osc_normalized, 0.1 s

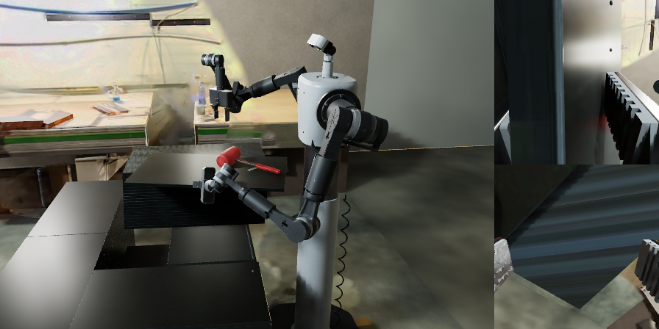R 423 -370 501, -1 2 -100, 58 -81 -2, 80. L 526 38 309, 15 -93 -34, -8 -36 93, 34. Camera 534 1775 1031, -10 -93 -34, -99 11 0

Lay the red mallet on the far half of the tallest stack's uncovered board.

[0.001, 0.096, 0.004, 0.010, -0.012, -0.057, -1.00, 0.000, 0.000, 0.000, 0.000, 0.000, 0.000, 1.00]
